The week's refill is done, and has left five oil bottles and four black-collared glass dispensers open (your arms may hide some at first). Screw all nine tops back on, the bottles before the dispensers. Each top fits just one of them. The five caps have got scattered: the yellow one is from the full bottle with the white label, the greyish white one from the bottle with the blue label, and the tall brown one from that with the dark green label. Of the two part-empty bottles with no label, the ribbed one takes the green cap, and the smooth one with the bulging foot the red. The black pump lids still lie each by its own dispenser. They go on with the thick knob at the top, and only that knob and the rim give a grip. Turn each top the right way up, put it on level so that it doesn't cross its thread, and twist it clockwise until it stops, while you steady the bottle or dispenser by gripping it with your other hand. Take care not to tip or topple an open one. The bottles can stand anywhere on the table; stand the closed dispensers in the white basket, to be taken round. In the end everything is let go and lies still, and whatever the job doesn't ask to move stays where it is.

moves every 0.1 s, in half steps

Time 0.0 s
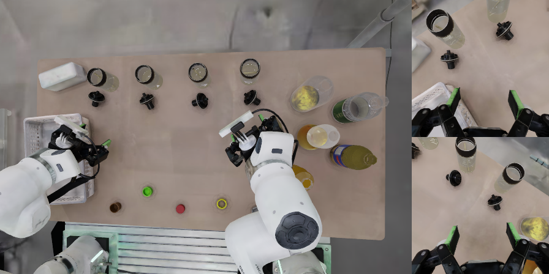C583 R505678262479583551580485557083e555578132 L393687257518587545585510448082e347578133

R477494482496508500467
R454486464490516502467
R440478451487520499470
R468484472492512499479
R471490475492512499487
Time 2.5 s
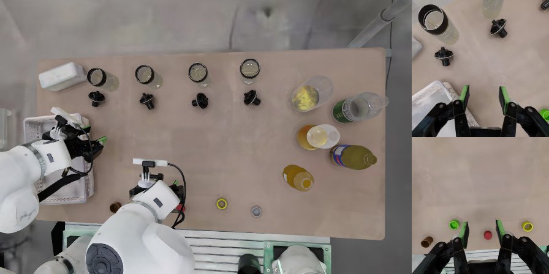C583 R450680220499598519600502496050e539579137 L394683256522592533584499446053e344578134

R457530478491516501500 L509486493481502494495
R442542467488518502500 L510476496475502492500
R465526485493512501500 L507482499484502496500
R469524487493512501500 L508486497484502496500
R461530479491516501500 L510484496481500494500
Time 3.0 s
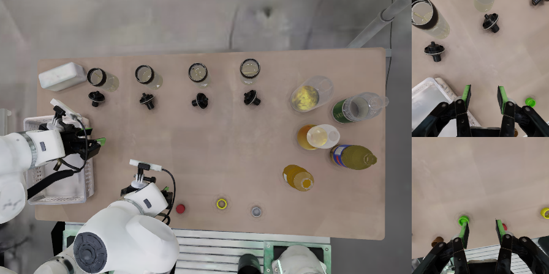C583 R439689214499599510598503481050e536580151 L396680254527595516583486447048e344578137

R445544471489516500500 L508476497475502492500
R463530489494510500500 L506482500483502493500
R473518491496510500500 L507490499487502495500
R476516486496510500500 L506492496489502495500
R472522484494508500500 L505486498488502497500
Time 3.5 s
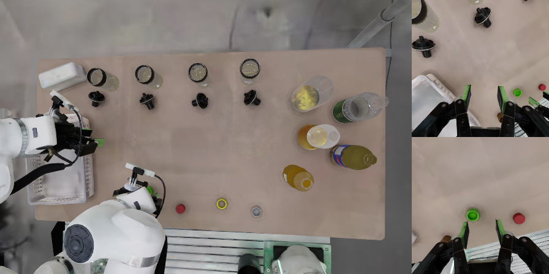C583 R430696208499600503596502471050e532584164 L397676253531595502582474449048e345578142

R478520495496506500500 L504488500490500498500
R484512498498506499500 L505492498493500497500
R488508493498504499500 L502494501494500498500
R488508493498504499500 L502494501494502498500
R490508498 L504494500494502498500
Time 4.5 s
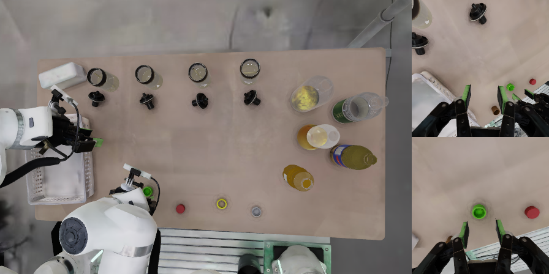C583 R424701206499600499594501466050e528588171 L398674253533594494581468451048e347578145

hold
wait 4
R496528505500502500500
R494558510
R492556510
R495536507
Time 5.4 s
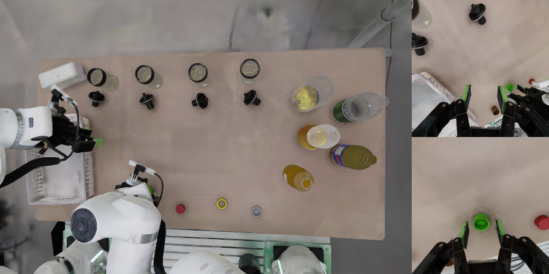C583 R424710207499600499594500465050e526592176 L398674253534594494581468451048e347578145

R497516501
R499520497 L504484495484500496500
R498522499 L510470491470502490500
R498510504 L512462496462504488500
L513468499463504489500
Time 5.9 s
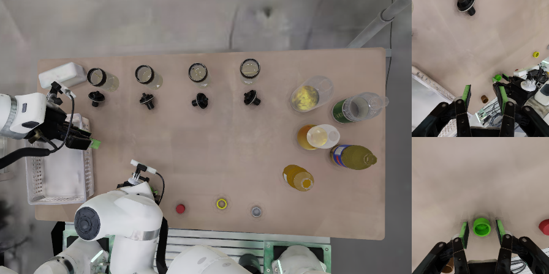C583 R424713207499600500594500465050e525593177 L400668251540588474578453458048e350579154

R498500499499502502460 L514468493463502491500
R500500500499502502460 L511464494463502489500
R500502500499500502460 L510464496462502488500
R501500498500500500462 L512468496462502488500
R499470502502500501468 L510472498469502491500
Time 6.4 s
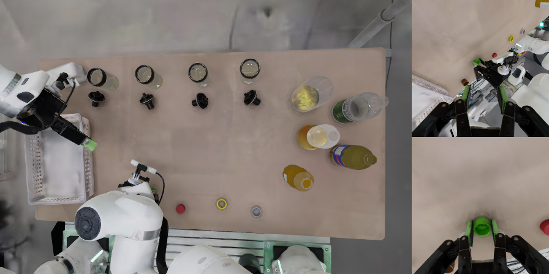C583 R423712208499600500594501465032e525592176 L403660248547570447571434476048e356585170

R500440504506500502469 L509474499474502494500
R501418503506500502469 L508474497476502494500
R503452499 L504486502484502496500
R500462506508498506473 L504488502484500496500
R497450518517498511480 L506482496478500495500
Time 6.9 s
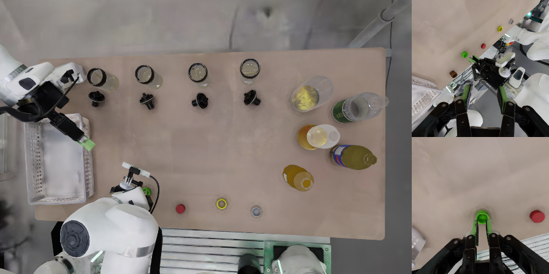C583 R423698210495600507594507465011e528587169 L405655247549557434567427487048e358589178

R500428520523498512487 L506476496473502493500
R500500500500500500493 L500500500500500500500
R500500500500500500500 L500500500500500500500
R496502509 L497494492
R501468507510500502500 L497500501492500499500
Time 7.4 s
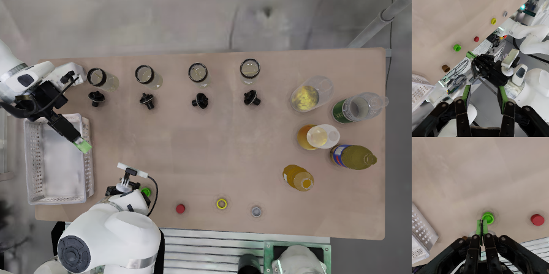C583 R423691212491599514593513467000e531584163 L405652246550551430566425492048e358591181

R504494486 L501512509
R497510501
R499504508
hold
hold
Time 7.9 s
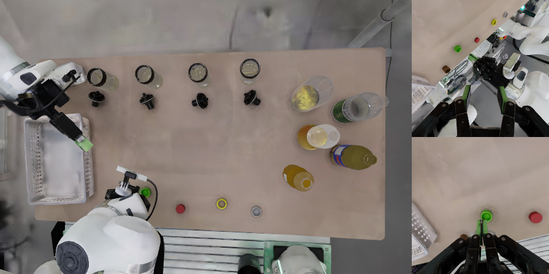C583 R423691211492599514593513466000e531584162 L406653246550551430566425492048e359592182

hold
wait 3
R499516493494500498540
R500532485490500494540
R495544481487500495540
R495540485489500495538
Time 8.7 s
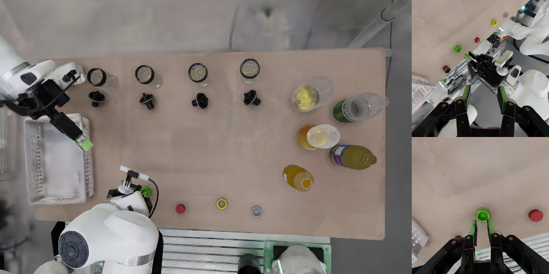C583 R423698208495600507594507466023e529586166 L406653246550551430566425492048e359592182

R497538486490500494530
R498538484490500494522
R494522493493500497515
R497520497496500498507
R499520497497500497500
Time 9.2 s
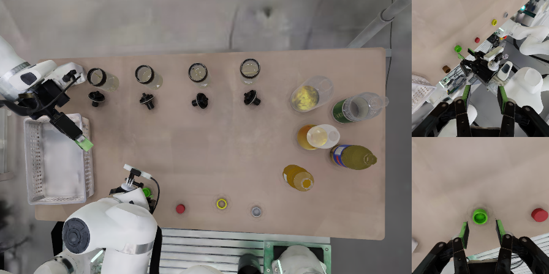C583 R423705205499600501594501466050e526589172 L406653246550551430566425492048e359592182

R499526493
R496522500
R497514501
R498516499
R500518500
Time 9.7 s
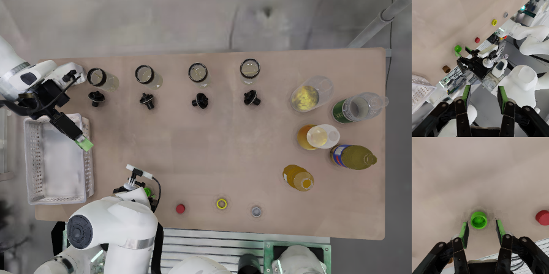C583 R423710205500600500594500466050e524591174 L406653246550551430566425492048e359592182

R499516502
R499516502
R497510501
R497506501
R497500501499500502460
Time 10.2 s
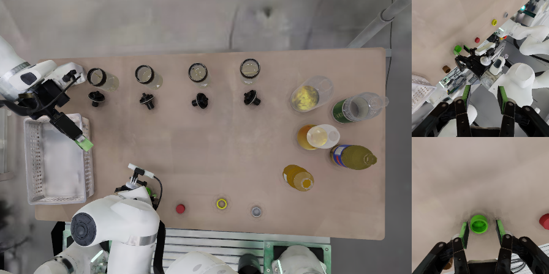C583 R423712205500600500594500466048e524592175 L406653246550551430566425492048e359592182

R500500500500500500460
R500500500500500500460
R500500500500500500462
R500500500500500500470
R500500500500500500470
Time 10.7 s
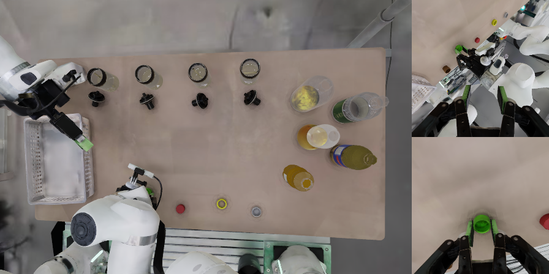C583 R422712205500600500594500466031e524592174 L406653246550551430566425492048e359592182

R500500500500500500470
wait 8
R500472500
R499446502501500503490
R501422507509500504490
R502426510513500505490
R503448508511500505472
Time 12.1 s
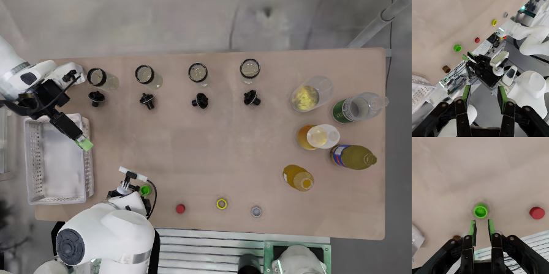C583 R422698207497600507594505466019e527587167 L406653246550551430566425492048e359592182

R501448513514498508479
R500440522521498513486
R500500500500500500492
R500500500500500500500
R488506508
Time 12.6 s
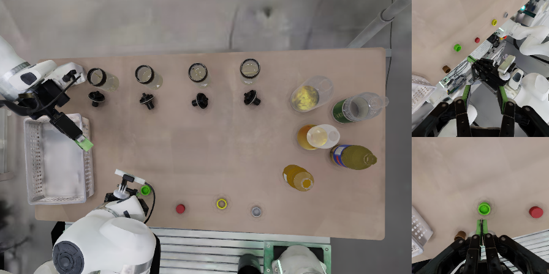C583 R421692209492599512594512467000e529585162 L406653246550551430566425492048e359592182

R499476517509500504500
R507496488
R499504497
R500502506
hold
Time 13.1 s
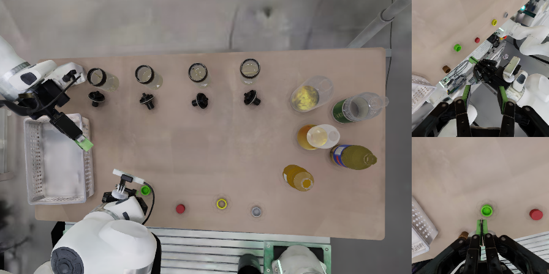C583 R421690210491599514594513468000e530584160 L406653246550551430566425492048e359592182

hold
hold
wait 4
R501520498494500498540
R502542496489502495540
R501554498485502494540
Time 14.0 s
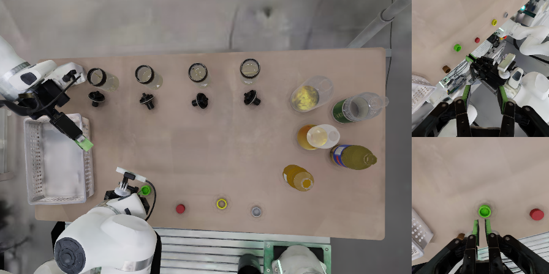C583 R422696209494599509594509466015e529586164 L406653246550551430566425492048e359592182

R502550501487500495538
R501544498490500494530
R502546494489500495522
R501544498491500496515
R499542502494500498507
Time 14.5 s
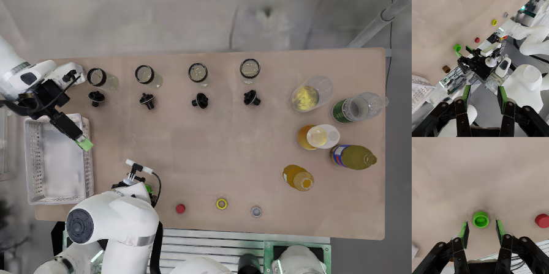C583 R422707208498600500594502465050e525591173 L406653246550551430566425492048e359592182

R497532501
R498530499
R500520500
R500516500
R498508499
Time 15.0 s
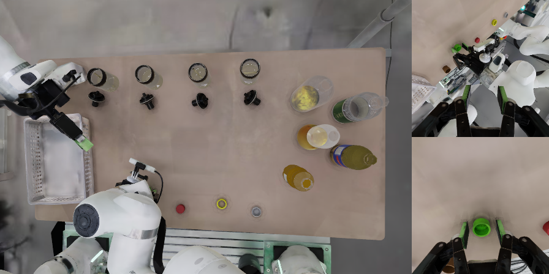C583 R422713208499600499594501465050e523593176 L406653246550551430566425492048e359592182

hold
R500500500500500500460
R500500500500500500460
R500500500500500500460
R500500500500500500462
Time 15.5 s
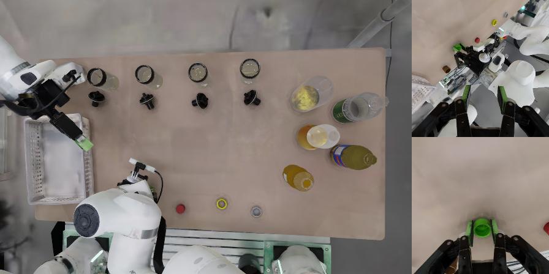C583 R422714208499600499594501465031e523593176 L406653246550551430566425492048e359592182

R500500500500500500469
R500500500500500500470
R500500500500500500470
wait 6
R500494500
R500488500
R502474501
R503466499
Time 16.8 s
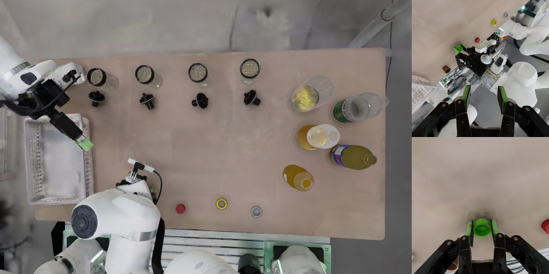C583 R422710209498600500594501465031e523592175 L406653246550551430566425492048e359592182

R501476498
R501494498
R502504501
R500502500
hold
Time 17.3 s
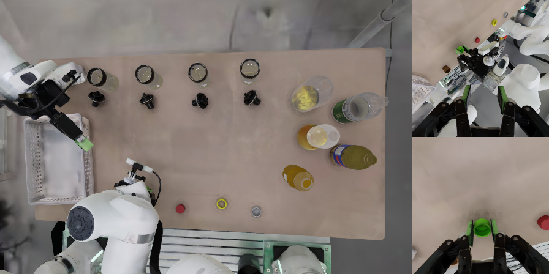C583 R422709208499600499594501465031e524591174 L406653246550551430566425492048e359592182

hold
hold
hold
hold
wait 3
R501478503
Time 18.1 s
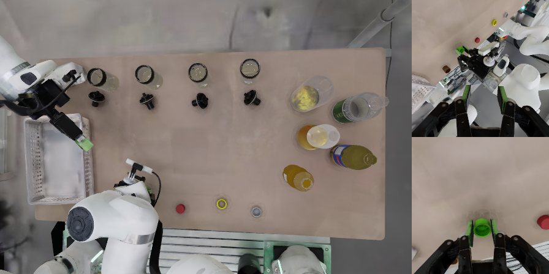C583 R422708208499600499594501465031e525591173 L406653246550551430566425492048e359592182

R500456504504500502490
R500432511512500507490
R500428511520498510490
R502436512521498511490
R502436516521498511490 L504488500488502497500
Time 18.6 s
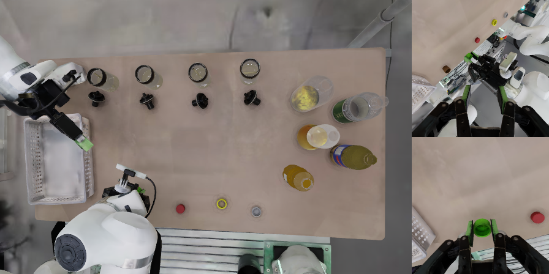C583 R421692212492599513594512467031e530585162 L406653246550550429566425493048e359592183

R500434522522498514490 L512478498476502494500
R500438520523498512490 L514476504473502491500
R502440516523498512490 L513478501473502491500
R499436519523500512490 L509470495473502491500
R500438520523500512490 L508474497475502492500
